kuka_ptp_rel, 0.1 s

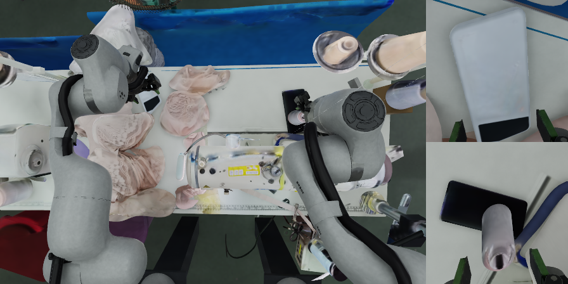R joints -14 28 16 -103 -12 131 67, 655 -253 138, 2 -3 -100, -84 -54 0, 66. L joints 6 68 -5 -46 1 102 -20, 737 273 28, -21 -9 -97, 40 -92 0, 78. Camera 621 -20 909, -6 6 -100, -1 -100 -6

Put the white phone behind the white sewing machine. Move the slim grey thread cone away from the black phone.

R: PTP_REL {A1 0.06, A2 0.23, A3 -0.08, A4 -0.11, A5 -0.14, A6 0.36, A7 0.13}
R: GRIP(66.2)
L: PTP_REL {A1 0.01, A2 -0.15, A3 0.01, A4 -0.40, A5 0.00, A6 0.28, A7 0.01}
L: GRIP(78.3)
